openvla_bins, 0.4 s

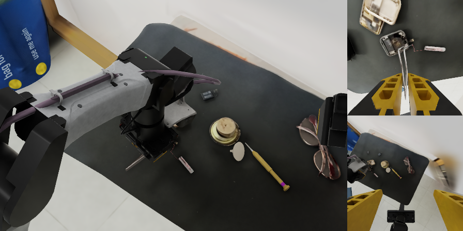R 263 16 573, 8 2 100, 99 11 -8, 94. L -47 66 848, -2 52 85, 69 63 -37, 9. Camera 819, 0 -48 -88

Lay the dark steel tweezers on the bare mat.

128 128 128 128 128 128 255 128 129 128 128 128 129 22
